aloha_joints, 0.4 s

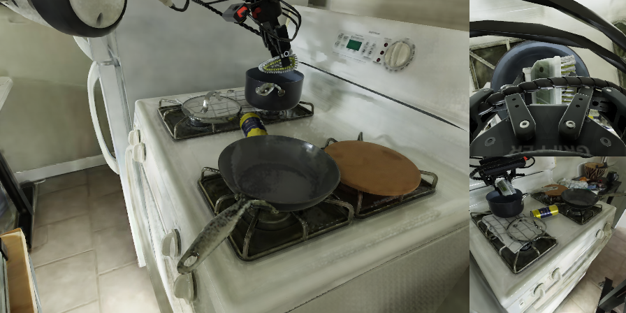R joints 14 51 11 -45 -29 106 47, 810 196 161, 31 -24 -92, -40 -91 10, 65. Camera 234 -372 351, 51 68 -53, 81 -59 3
[0.244, 0.892, 0.190, -0.779, -0.505, 1.855, 0.823, 0.74]

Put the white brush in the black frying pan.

[0.247, 0.903, 0.190, -0.757, -0.503, 1.848, 0.816, 0.28]
